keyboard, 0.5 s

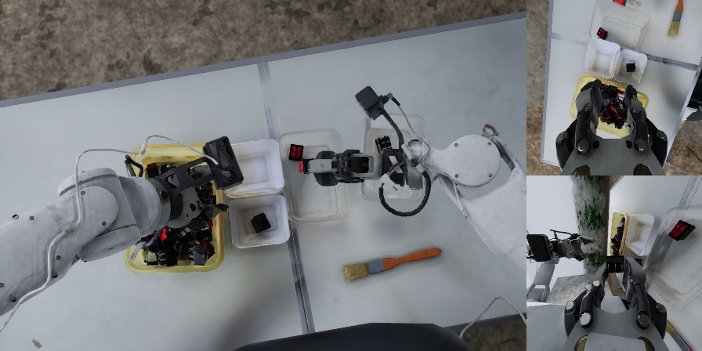R 87 920 226, -95 31 7, 31 94 15, 27. L -79 896 175, 51 82 27, 39 5 -92, 37. Camera 1078, 0 97 22, 100 0 0

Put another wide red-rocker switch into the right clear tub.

R> d62 f16 w10 i3 e4 l19 x14 L> a24 f22 s24 k2 q11 j14
